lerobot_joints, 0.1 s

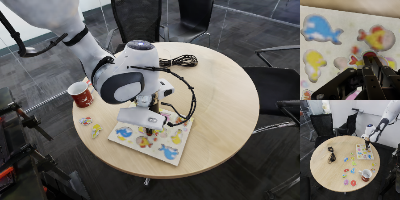R joints -23 57 2 -107 -15 161 -41, 531 -195 47, -7 -4 -100, -53 85 1, 12. Camera 341 -493 589, 39 56 -73, 75 -65 -9
{"j1.pos": -22.7, "j2.pos": 56.7, "j3.pos": 1.9, "j4.pos": -107.3, "j5.pos": -14.6, "j6.pos": 161.2, "j7.pos": -40.8, "grip.pos": 14}

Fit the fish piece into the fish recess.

{"j1.pos": -24.6, "j2.pos": 56.1, "j3.pos": 1.6, "j4.pos": -113.2, "j5.pos": -17.6, "j6.pos": 167.2, "j7.pos": -45.1, "grip.pos": 0}
